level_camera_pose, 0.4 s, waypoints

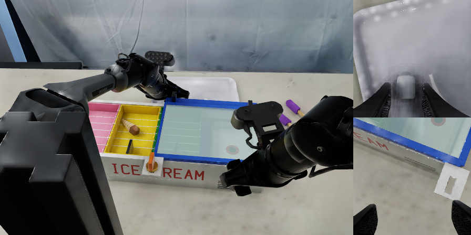R 136 441 340, -14 91 40, 95 0 32, 74. L -30 564 730, 22 79 57, 93 -1 -36, 32. Camera 592, 0 66 75, 100 0 0
R534610335486591540595500532074 L492641432522579557593499464032

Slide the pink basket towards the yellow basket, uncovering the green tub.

L485622423520582553595498468022
